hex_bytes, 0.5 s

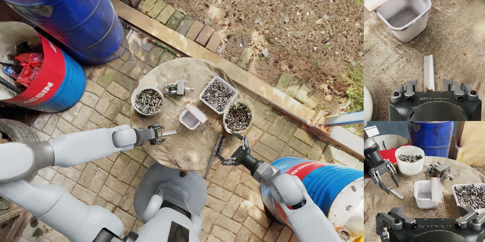R 162 848 -19, -58 61 53, 68 0 74, 101. L -92 1027 14, 46 89 7, 16 0 -99, 51. Camera 1047, -1 100 7, 100 1 0

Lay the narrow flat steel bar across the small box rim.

80080080080080080001083080086E7FB808802EAD
